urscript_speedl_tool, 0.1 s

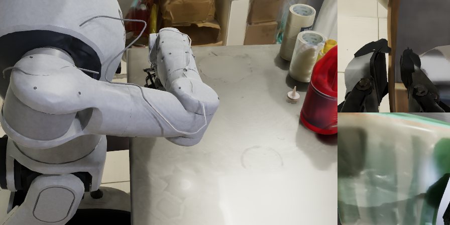R -3 843 959, -1 98 21, 100 0 5, 119. L -222 964 1146, 49 86 14, 15 8 -99, 10. Camera 874, 0 68 74, 100 0 0

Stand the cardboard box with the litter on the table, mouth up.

speedl(in_tool([0.014, 0.003, -0.082, 0.00, 0.00, 0.00]), a=5) # right
rq_move(0) # right
speedl(in_tool([-0.093, -0.161, -0.105, 0.00, -0.02, 0.02]), a=5) # left
rq_move(245) # left
